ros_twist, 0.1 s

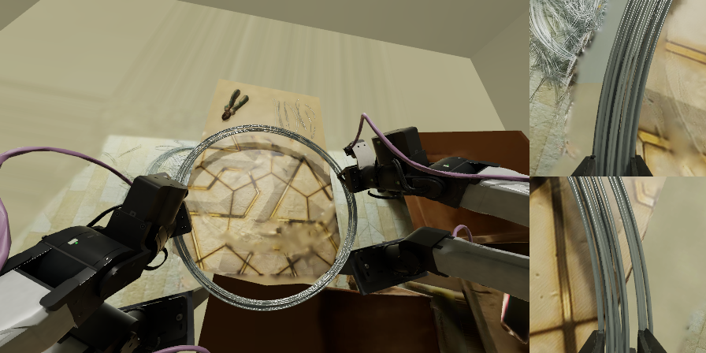R 243 -255 66, 50 6 -86, 11 -99 -1, 16. L 214 229 71, 53 4 -85, 10 -99 1, 16. Camera 60 79 504, 44 -19 -88, -21 -97 11

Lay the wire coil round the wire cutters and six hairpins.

right_twist: {linear: {x: 0.000, y: 0.000, z: 0.000}, angular: {x: 0.00, y: 0.00, z: 0.00}}
right_gripper: {position: 0.000}
left_twist: {linear: {x: 0.000, y: 0.000, z: 0.000}, angular: {x: 0.00, y: 0.00, z: 0.00}}
left_gripper: {position: 0.000}
